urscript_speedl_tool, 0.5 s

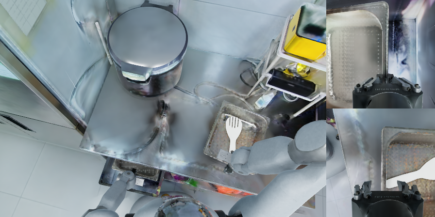R 330 1169 206, 7 98 17, 40 -18 90, 64. L -174 1647 214, 5 96 26, -25 27 -93, 12. Camera 1821, 1 92 39, 100 -1 0

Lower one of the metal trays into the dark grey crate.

speedl(in_tool([-0.001, -0.004, 0.019, -0.05, -0.01, 0.00]), a=5) # right
rq_move(95) # right
speedl(in_tool([0.002, 0.015, 0.058, 0.00, 0.00, 0.00]), a=5) # left
rq_move(255) # left
